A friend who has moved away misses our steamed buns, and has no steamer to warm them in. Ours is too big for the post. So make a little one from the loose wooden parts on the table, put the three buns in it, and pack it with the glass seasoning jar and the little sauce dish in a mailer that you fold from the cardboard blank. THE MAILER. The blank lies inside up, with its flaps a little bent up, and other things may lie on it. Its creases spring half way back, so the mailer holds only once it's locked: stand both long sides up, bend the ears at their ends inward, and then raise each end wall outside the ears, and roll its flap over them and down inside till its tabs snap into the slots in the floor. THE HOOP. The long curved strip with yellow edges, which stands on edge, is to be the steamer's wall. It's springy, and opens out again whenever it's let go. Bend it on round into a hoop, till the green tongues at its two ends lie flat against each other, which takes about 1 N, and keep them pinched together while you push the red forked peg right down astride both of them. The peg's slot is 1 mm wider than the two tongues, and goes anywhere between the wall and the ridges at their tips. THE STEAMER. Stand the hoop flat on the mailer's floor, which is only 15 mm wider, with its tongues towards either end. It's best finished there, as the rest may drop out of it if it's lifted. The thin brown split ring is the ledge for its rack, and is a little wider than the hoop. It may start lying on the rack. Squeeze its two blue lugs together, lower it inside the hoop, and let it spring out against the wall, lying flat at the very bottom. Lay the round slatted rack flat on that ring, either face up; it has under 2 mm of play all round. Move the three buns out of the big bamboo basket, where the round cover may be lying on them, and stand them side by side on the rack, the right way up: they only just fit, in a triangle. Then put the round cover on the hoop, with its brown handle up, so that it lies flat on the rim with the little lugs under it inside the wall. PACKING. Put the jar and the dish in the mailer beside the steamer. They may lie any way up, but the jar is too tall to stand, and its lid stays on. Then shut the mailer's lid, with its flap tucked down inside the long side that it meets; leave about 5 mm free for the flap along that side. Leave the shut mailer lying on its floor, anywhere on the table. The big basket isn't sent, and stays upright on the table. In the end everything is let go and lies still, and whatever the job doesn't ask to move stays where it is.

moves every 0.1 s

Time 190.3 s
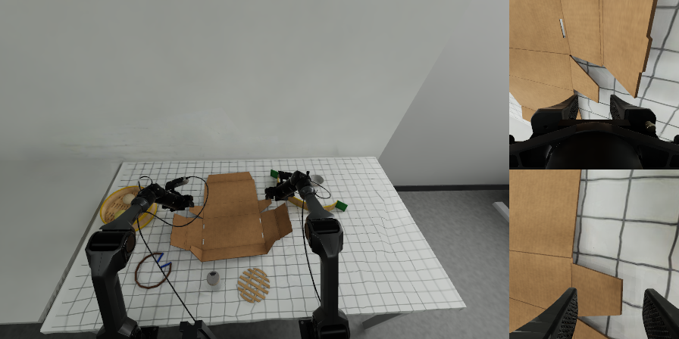C546 R522715408457587523590539521045 L428716394539585534410543496044

R493515501 L507514502
R492521501499500500500 L510521503
R490526501 L513526502498500500500
R493522500 L511521500
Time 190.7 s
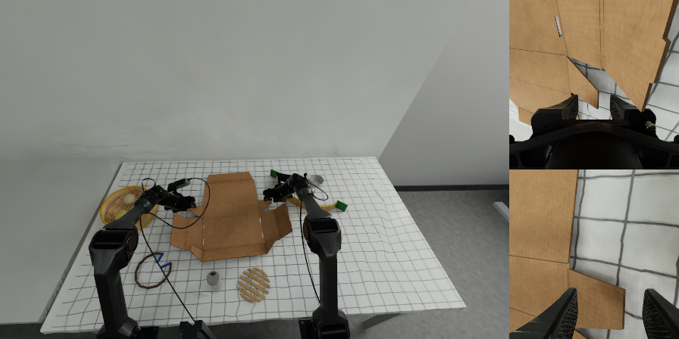C546 R520719408457587524590539521045 L430720395539585535410543496044

R496515499 L507513499
R493504498499500498500 L510503499499500501500
R489498497499500497500 L516496499499499503500
R486493495499501495491 L519489498499499505500
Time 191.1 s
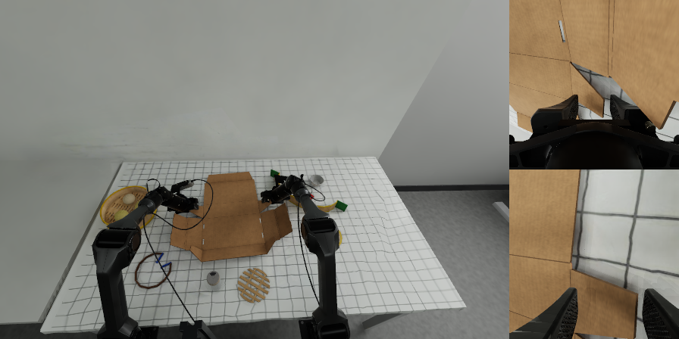C546 R517721407458588522590538521043 L433721394537587533409541495044

R487487495500501493491 L519481499499499507500
R488483496501502489485 L519477500499498510500
R487483496502502487488 L522478499499498513500
R488486495501502489486 L525483498498498518500
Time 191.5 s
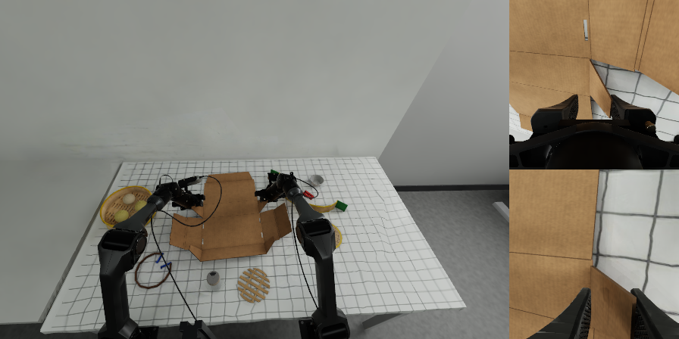C546 R513716406469592525594527520024 L439715395526590533405530493044

R490490495500502491490 L526487498497497521500
R496495497499500500489 L510496499499499506500
R500497499498499506493 L494504499500501489500
R500498500499498506486 L478508500501504474500
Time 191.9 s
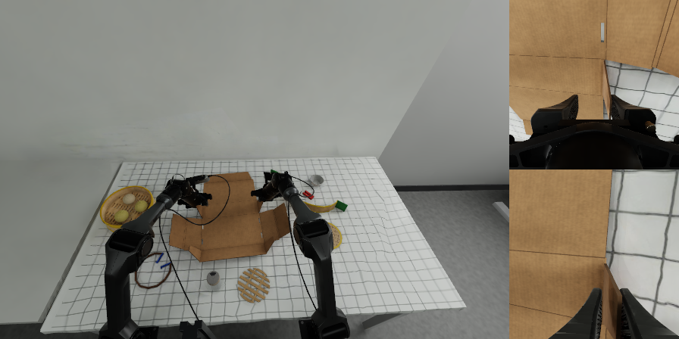C546 R510714405469592525594526521007 L442713394525592532404528494044

R502500500499499504489 L472505503503505466500
R499500497504502495500 L482499501504507477500
R497498494509504487500 L495494497504510490500
R496495493515505485500 L505493492502512500496
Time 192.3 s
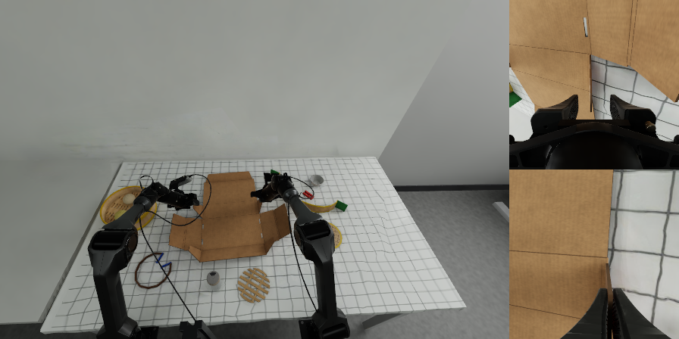C546 R510713404474592530596521519003 L435713394547582533413550500043

R496495493519504486498 L508493488500514503500
R500496493522502494498 L507493487499514504495
R503496492525500501498 L505493487499514506500
R503498490526498504498 L505495486499513507500
